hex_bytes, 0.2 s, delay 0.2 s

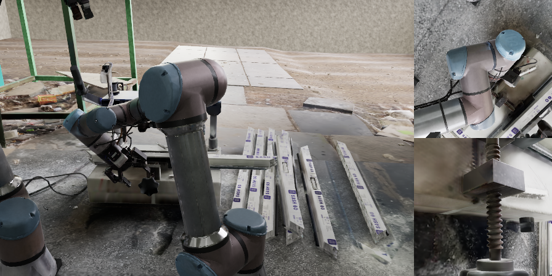R -230 591 1080, 62 77 15, 78 -62 -2, 87. L -350 54 1037, 25 96 10, -60 7 80, 87. Camera 772, 1 37 93, 100 -1 0

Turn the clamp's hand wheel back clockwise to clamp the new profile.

7FC7E585D6F78367B9010800800800800800800000
